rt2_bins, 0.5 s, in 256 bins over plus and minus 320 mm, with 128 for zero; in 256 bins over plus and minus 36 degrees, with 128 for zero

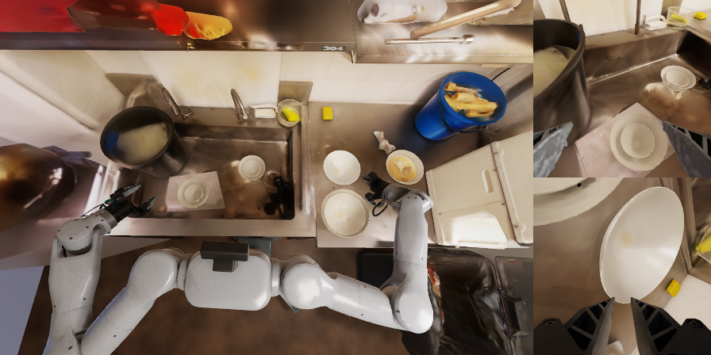R 390 -507 270, 64 27 -72, 46 61 64, 14. L 254 393 332, 74 -33 -58, -41 -91 0, 83. Camera 89 -96 1140, 30 2 -95, 6 -100 0

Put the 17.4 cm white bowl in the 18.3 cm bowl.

0 129 130 117 128 128 128 212 128 128 128 128 128 128 0
